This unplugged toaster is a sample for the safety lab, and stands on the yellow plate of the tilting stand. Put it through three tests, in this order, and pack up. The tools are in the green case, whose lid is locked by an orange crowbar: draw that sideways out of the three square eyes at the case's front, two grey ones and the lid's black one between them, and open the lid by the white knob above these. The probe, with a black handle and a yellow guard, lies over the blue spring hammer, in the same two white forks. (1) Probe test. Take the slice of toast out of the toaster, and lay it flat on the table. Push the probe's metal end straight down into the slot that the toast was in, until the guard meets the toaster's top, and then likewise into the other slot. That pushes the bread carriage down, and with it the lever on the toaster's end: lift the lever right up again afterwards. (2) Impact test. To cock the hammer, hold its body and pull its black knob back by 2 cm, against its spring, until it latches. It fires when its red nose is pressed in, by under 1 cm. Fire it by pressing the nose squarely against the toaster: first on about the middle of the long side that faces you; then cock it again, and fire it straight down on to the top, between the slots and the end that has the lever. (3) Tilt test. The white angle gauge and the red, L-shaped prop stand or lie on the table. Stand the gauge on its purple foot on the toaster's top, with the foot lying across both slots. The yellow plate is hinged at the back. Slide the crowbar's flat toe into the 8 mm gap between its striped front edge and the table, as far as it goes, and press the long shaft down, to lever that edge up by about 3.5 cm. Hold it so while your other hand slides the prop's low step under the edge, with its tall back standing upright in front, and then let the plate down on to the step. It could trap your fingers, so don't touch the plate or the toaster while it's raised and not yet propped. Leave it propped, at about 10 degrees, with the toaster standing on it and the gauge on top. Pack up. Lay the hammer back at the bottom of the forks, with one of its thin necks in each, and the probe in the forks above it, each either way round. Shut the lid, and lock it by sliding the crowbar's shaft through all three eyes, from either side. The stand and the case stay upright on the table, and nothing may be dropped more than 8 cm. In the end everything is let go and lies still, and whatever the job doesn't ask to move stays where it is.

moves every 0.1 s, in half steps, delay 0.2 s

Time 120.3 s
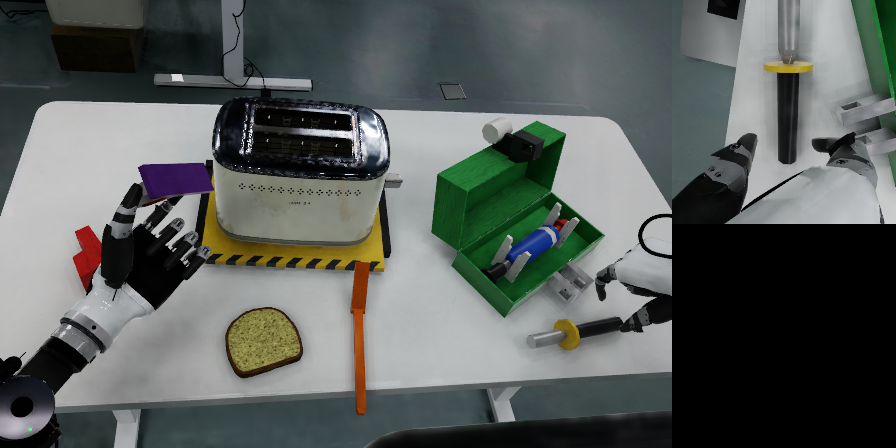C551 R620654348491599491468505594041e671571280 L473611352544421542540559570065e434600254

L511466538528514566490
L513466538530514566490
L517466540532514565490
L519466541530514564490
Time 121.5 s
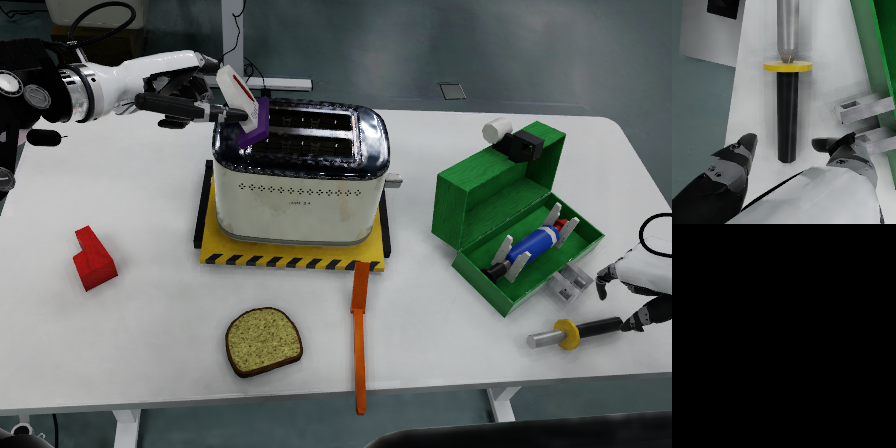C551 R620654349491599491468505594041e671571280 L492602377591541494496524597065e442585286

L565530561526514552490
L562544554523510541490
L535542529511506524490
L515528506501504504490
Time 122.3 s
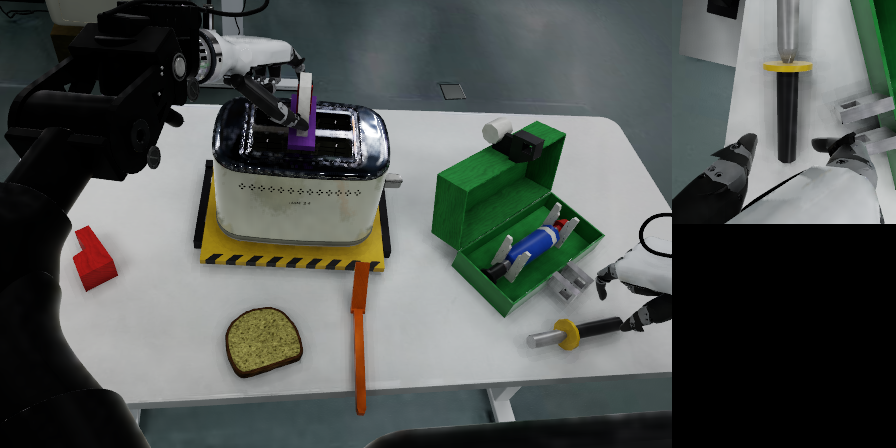C551 R620654349491599491468505594041e671571280 L505612390565576498501502600065e454581299

hold
R500510498 L498502500
R500520498 L500504500500498502490
R501542496 L502510498
R499554496 L502512498502498502490
R497548494500502502500 L500512498
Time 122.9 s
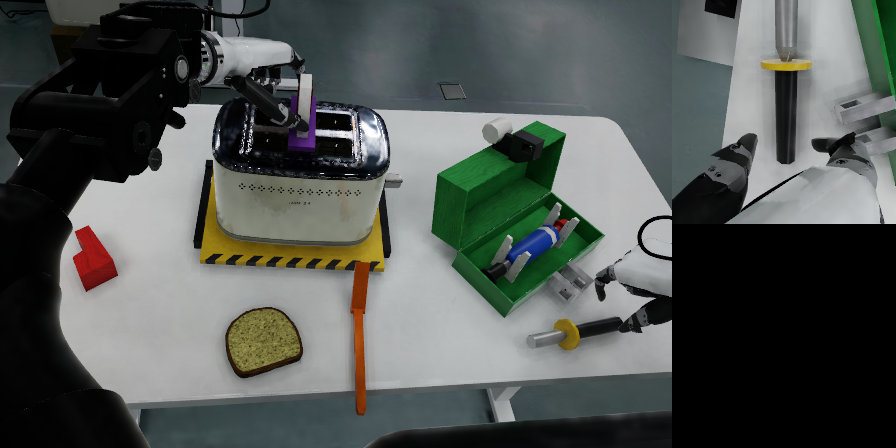C551 R621657349491599493468504595041e671573281 L506613390564577499500502600065e454582299

R497534496 L498508498
R493522493498500500482 L496504499500498500514
R487514494498498500482 L496500501500498500510
R489508495498498500474 L496500501
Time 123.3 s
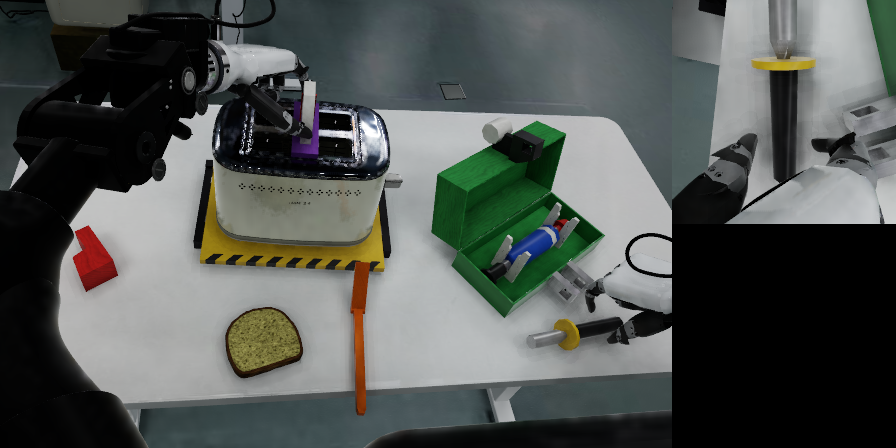C551 R621664349491599493469504595029e671577283 L507615390563577500500501600066e453583299

R495506495498500500480 L494500499
R499504496498500500486 L494500499
R499504496500498500486 L494500501
R499504496500498500486 L496500501
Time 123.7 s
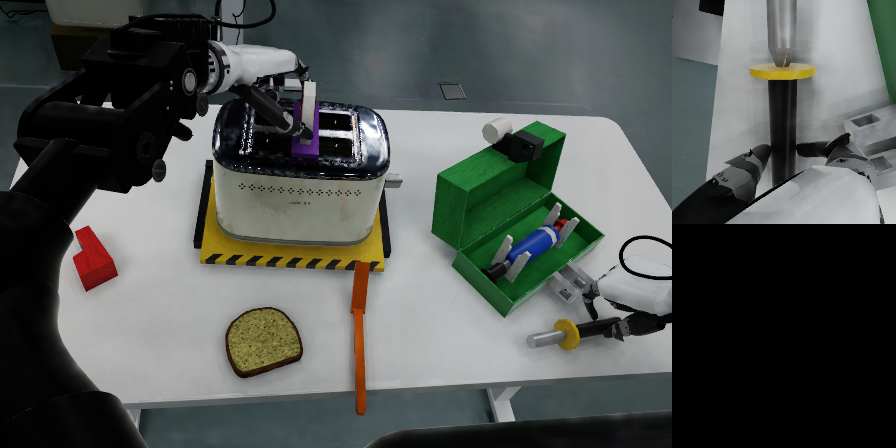C551 R620664349491599493469504595018e671577283 L507615390564577500500501600068e453583299

R499504496 L496500501
R499504496
R499504496 L492506501500500500515
R499504496 L488512500500500500515
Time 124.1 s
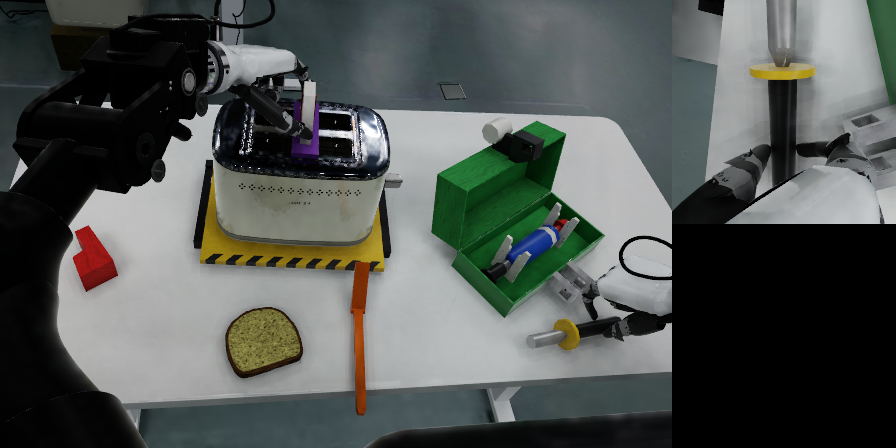C551 R619664349491599493469504595018e671577283 L507615390564577500500501600068e453583299

R499484496 L490512501498498502508
R499464496 L492506501
R501448504 L494502501
R503444508
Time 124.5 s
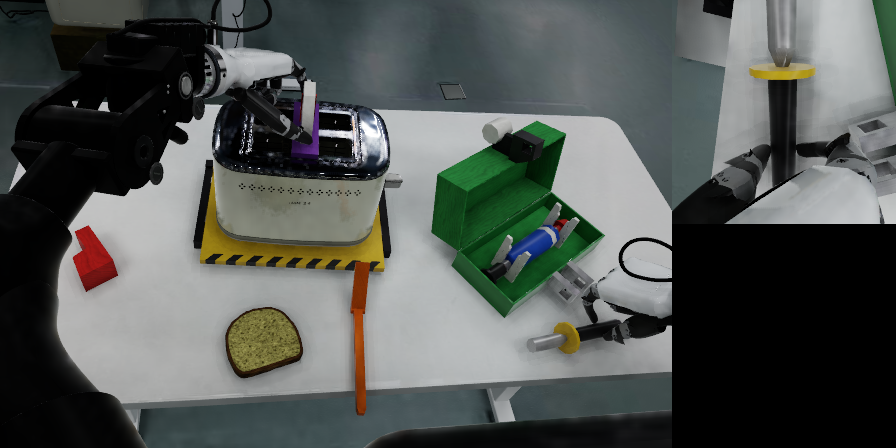C551 R619662347491599491468505595018e671576282 L506617390564577499499501600081e453583299

R503466506
R503486506
R502496502
R502496502
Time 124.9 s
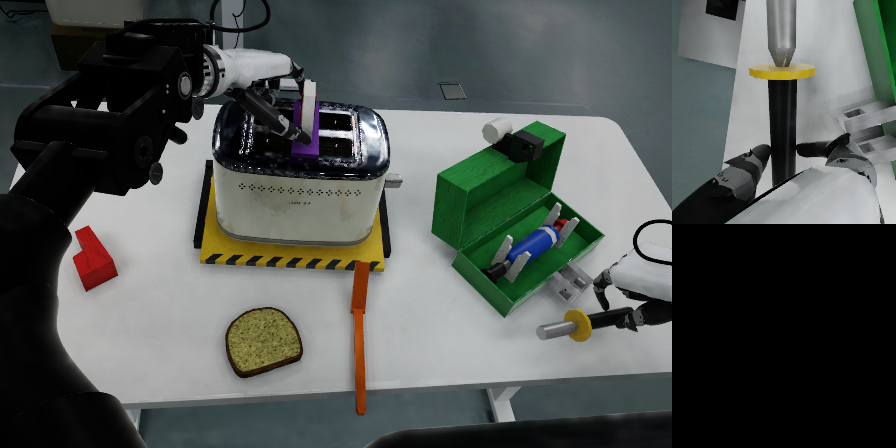C551 R619655348491599492468505595018e671572280 L505617390563577500499501600081e453583299

R499496504
R499496504
R499496504
R500496502
hold
R500498502
R501498504
R501498504
R499498504
R500496502
R500496502
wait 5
R494480517496498501490 L484488498
R490464533490494501490 L468478498
R485438573496484501490 L431478489502492502500
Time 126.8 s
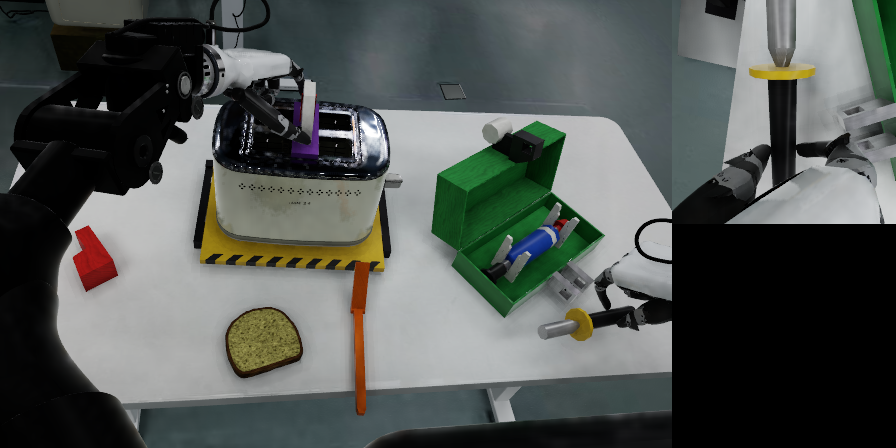C551 R619654348491599490468507594018e671572282 L504616390563577499500502600081e452582297

R477422598499476504490 L404486478503486506500
R472436621521472507490 L388514461501472506487
R467456629539470509490 L387538453499462504487
R459494616541472507490 L392564446491460505483
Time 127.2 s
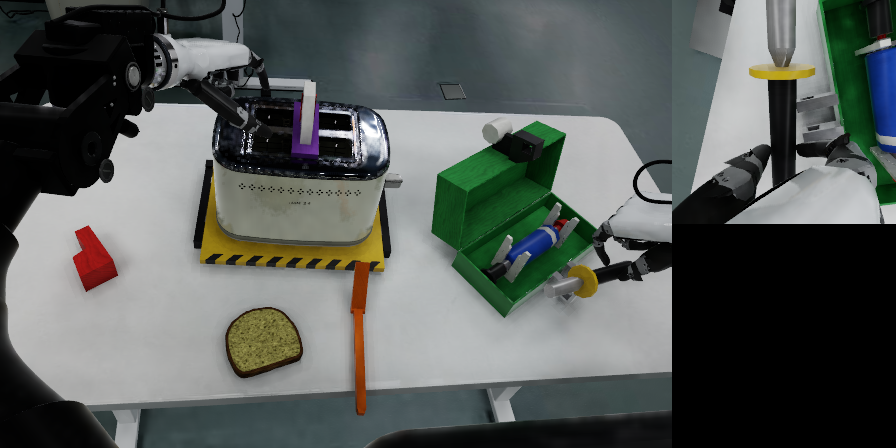C551 R616641367490599492453503588018e667575290 L487613386561579508488500599078e445580290

R447518612542476505490 L398572447487458504489
R460536559522486505490 L406578446487464510493
R478544511504494502490 L408582444486468516500
R496528498 L413584440488472519500
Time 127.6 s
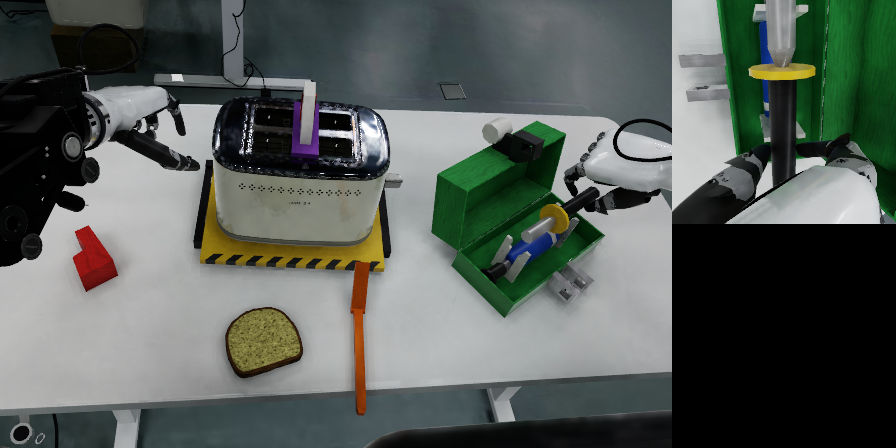C551 R609641387485598517440478577018e662582300 L465627376553583519460505591059e435582275

R498512498 L415584439489476521500
R500506500 L413584438489478523500
R500504500 L415582437491478523500
R498504500 L436562449493484519500
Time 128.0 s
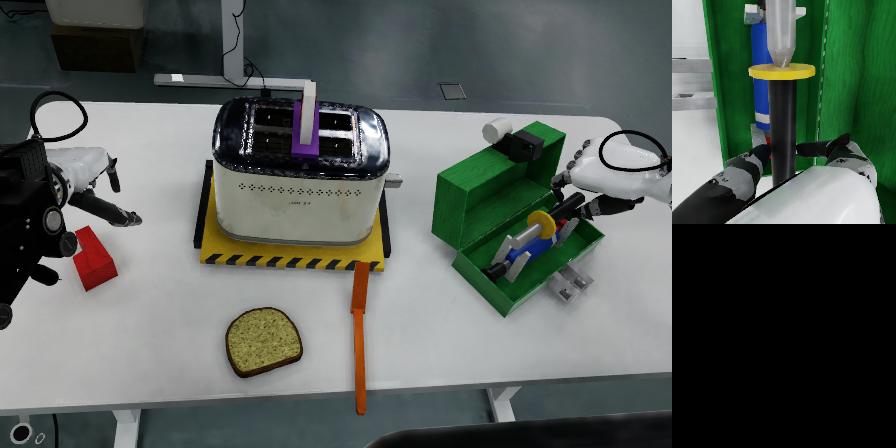C551 R608644387485598517439478576018e660584301 L447644365535591521442503582058e432582267

R498504498 L456546462494490513500
R500504498 L480522483497494506500
R500504500 L495510491
R502504500
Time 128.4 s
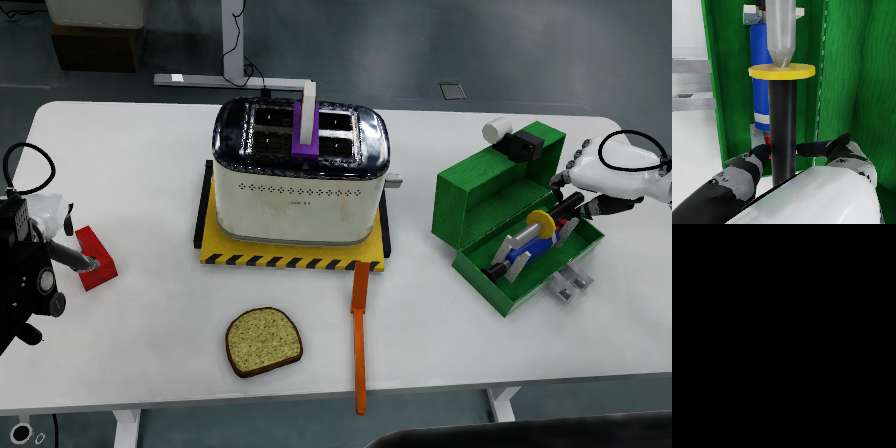C551 R608644387485598517439478576018e660585301 L437654357524595521435500576058e431583264

R502504498
R500504498
R500504500
R500504500
R500504498
R500504498
R500504498
R500504500
R500504500
R500504498
R500504498
R500504498
R500504500
R502504500
R502504500
R500504498
R500504498
